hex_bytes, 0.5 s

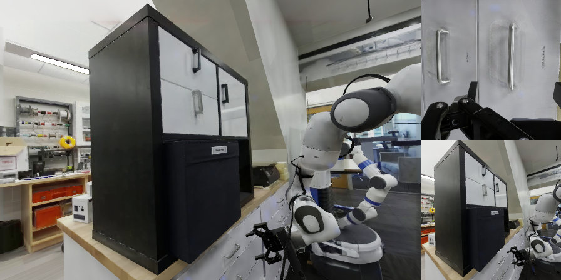R 154 440 755, -86 39 34, -32 -92 23, 87. Camera 342, 0 -4 100, 100 5 0

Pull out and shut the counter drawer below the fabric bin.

8018088007FA80B80E000
